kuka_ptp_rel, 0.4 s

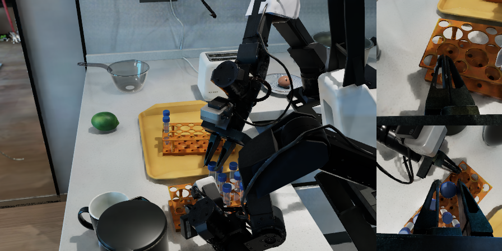R joints 53 129 -95 0 -14 -6, 375 105 177, 46 48 -74, 73 -69 0, 21. L joints -9 140 -52 -69 -52 34, 430 120 67, 38 -88 -30, -92 -39 -4, 0. Camera 491 745 658, -8 -85 -51, -100 10 0

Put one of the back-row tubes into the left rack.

R: PTP_REL {A1 0.15, A2 0.19, A3 -0.27, A4 0.18, A5 -0.09, A6 -0.01}
R: GRIP(10.0)
L: PTP_REL {A1 0.03, A2 0.07, A3 0.02, A4 -0.37, A5 -0.27, A6 -0.38}
